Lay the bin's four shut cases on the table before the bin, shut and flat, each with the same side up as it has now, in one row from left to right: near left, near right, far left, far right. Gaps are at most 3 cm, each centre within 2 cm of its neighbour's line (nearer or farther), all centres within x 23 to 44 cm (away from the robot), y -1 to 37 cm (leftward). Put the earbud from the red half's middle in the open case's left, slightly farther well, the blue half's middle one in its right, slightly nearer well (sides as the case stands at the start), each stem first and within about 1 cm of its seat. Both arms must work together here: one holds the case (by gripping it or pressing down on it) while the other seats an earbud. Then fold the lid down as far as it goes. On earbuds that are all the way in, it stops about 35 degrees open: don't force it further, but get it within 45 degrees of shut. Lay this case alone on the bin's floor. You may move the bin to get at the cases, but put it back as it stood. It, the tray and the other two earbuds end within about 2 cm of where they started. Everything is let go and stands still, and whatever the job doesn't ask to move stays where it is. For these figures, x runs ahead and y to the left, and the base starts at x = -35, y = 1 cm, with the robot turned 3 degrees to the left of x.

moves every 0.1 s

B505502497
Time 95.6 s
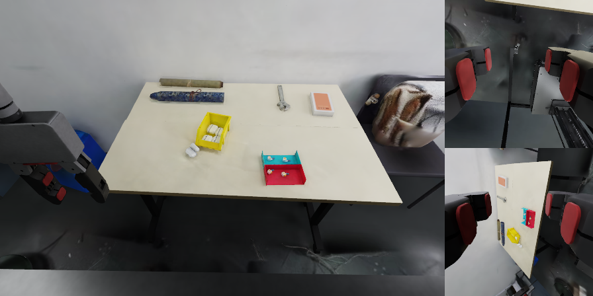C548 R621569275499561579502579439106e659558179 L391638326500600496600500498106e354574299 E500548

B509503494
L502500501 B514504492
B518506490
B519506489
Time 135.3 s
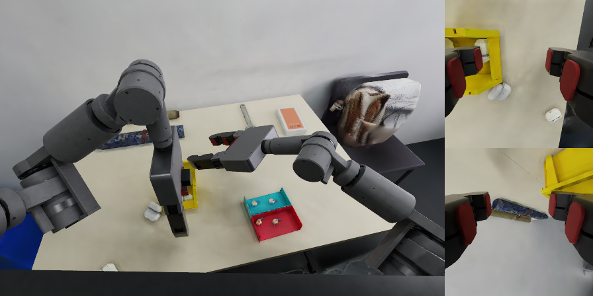C547 R483653388431556545444498417106e606610290 L469659326501600491507491401106e415583311 E500548

R502503499 L499494498e497492504
R502503499 L500491505
R502503499 L499490511
R502504500 L499494527499500500500
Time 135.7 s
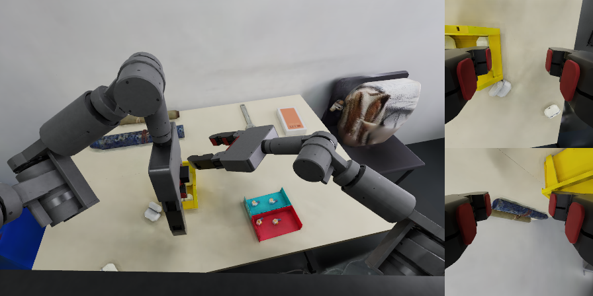C547 R483653388431556545444498417106e606610290 L468657329500599489507489401106e415578313 E500548

R502504500 L497499542498500500500
R501503499 L497501542
R501503499 L498501534499500500500
R502504500 L500500518
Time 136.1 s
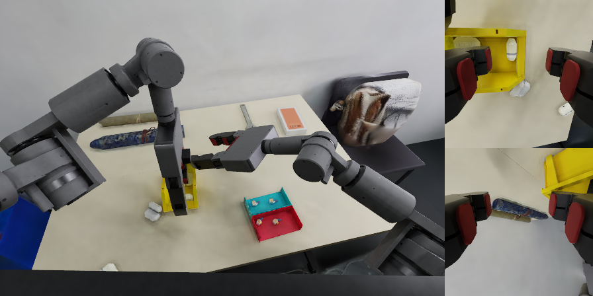C547 R483653388431556546444498417106e606610290 L467657343500599486507486401106e419568314 E500548

R502503500 L501498506
R502503499
R502504499
R502503499
R502503500
R502504500
R501503499
R501503499
R502503499
R502503499
R502504500
R501504500
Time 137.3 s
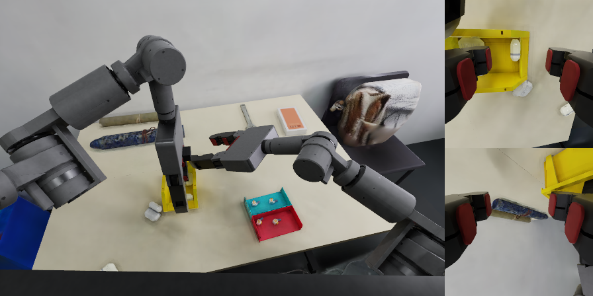C547 R483653388431556546444498417106e606610290 L467657344500599487507487401106e420567314 E500548

R502503499 L502507500500498500500
R502503499 L504514500500497500500
R502504499 L504518499500497500500
R502503500 L503518499
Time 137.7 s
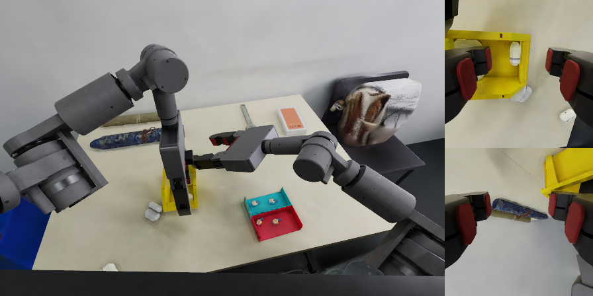C547 R483653388431556546444498417106e606610290 L469662344501599487510487401106e420570314 E500548

R501503500 L501515500
R501504499 L500513501
R502503499 L500507500500500500495
R502503499 L500502500500500500495
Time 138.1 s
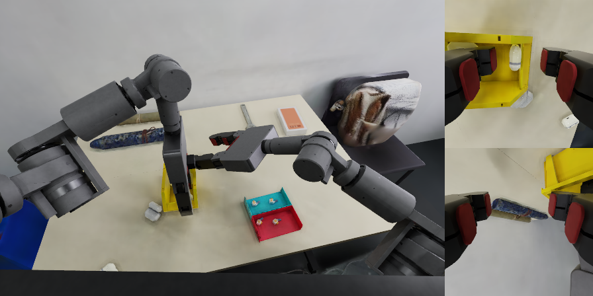C547 R483653388431556546444498417106e606610290 L470666344501599486511486401098e420572313 E500548

R502504499 L500501500500500500489
R502503500 L500501500500500500489
R501503500 L500502500500500500489
R501504499 L500502500500500500489
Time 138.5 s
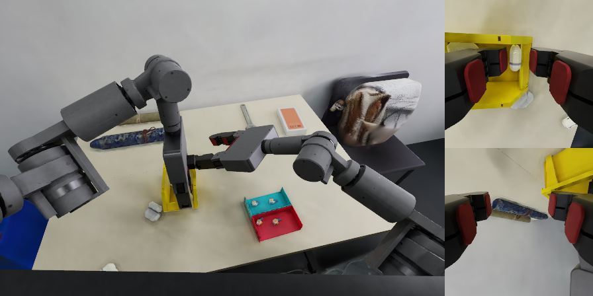C547 R483653388431556545444498417106e606610290 L470667344501599487511487401064e420573313 E500548

R502503499 L500502500500500500489
R502503500 L500502500500500500489
R502504499 L500502501500499499489
R502503499 L500503500500500500489
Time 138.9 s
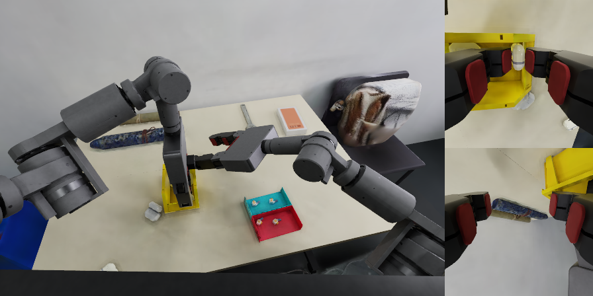C547 R483653388431556545444498417106e606610290 L469668344501599487511487401028e420573313 E500548

R502504500 L500503500500500500490
R502504500 L500503500500500500489
R502503499 L499503500500500500491
R502503499 L500503500500500500495
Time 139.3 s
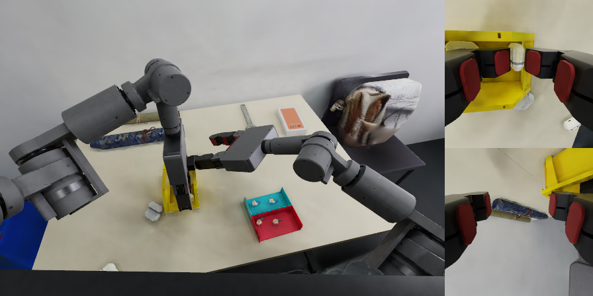C547 R483653388431556546444498417106e606610290 L469669344501599487511487402007e420574313 E500548

R501504499
R501504500
R502503500
R502503499 L500500500500501500505
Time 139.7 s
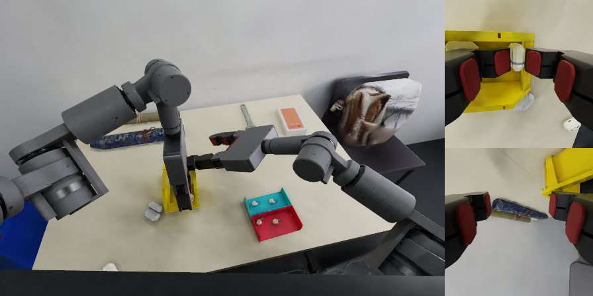C547 R483653388431556546444498417106e606610290 L469669344501599487512487402007e420574313 E500548

R502503499
R502503499
R501503499
R501503500
R502504500
R502504499
R502503499
R502503499
R502503499
R501503500
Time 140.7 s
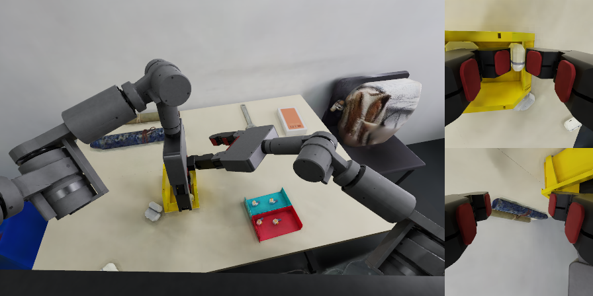C547 R483653388431556546444498417106e606610290 L469669344501599487511487401006e420574313 E500548

R501504500
R502503499
R502503499
R501504499
R502503500 L500499500500499500490
R502503500 L500497501
R501503499 L500494501
R502504499 L500491501
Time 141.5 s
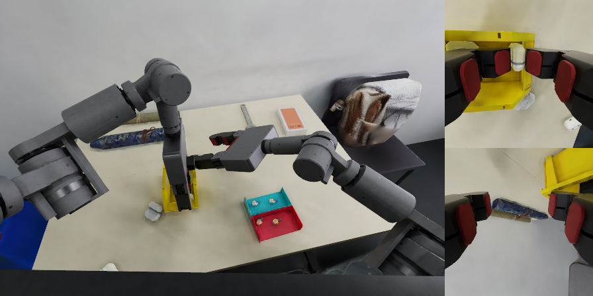C547 R483653388431556546444498417106e606610290 L469668344501599487511487401006e420573313 E500548

R502504499 L500487500
R501503499 L500484499
R501503499 L500478497
R502504500 L501474496
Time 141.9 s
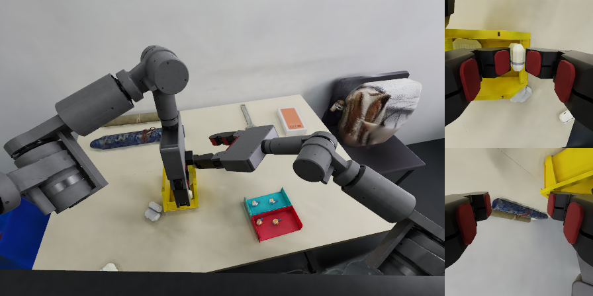C547 R483653388431556546444498417106e606610290 L469660344501599487511487402006e419570314 E500548

R502504500 L497474489498498499497
R502503499 L492475481496496498497
R502498499 L481486469491492496497
R502492499 L473496461487488495497
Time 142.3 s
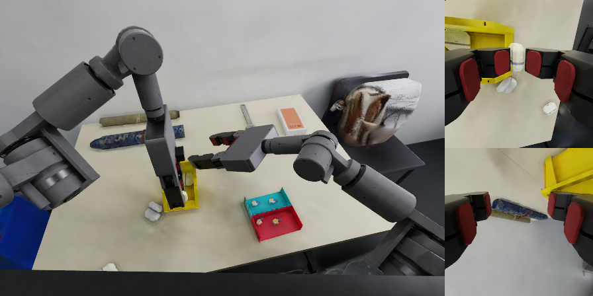C547 R484653388431557545445499417106e607610290 L465652334507597478518477404005e412572314 E500548

R506480497 L466504454484486495497
R510469494 L466506453484485494497
R519462487 L464507452484484493497
R526461482 L464507451484484493497
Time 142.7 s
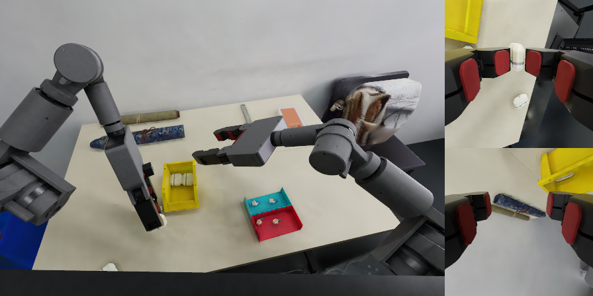C547 R490641384432558545445500416106e611608292 L450654314523589460534454418005e391587309 E500548

R523472486 L464507451483485493497e438528471
R516481490 L465507452483485493497e437522466
R508491494 L469509458485486494497
R502498498 L473512463487488495497
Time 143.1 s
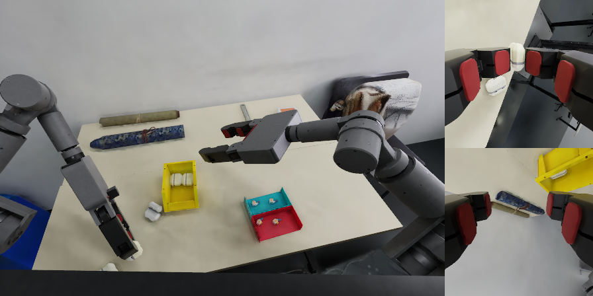C547 R496634380432558545445501417106e615607292 L436658296540575448544434439005e369597296 E500548

R500500501 L482518476492492497497
L491522487496496499497e485508483
L497521495e493503492
L499519499
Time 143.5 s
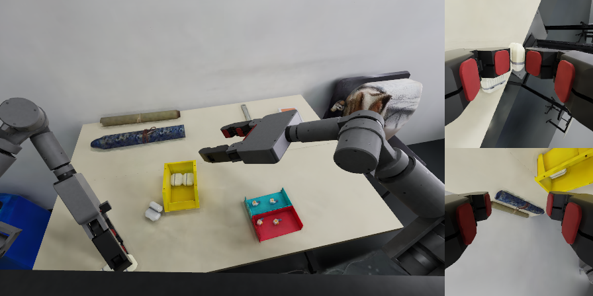C547 R495634380432558545445501417106e615607292 L433666291544571446545430445005e363602288 E500548

L500513501
L500507500
L500502500
hold
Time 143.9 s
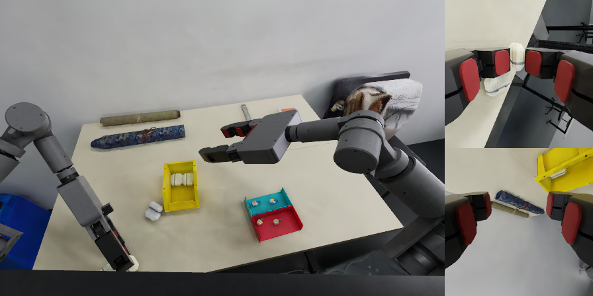C547 R495634380432558545445501417106e615607292 L433668291545571446545430445005e363602287 E500548

hold
hold
L500500500500500500540
L499500501500500500540
L498500502500500500540
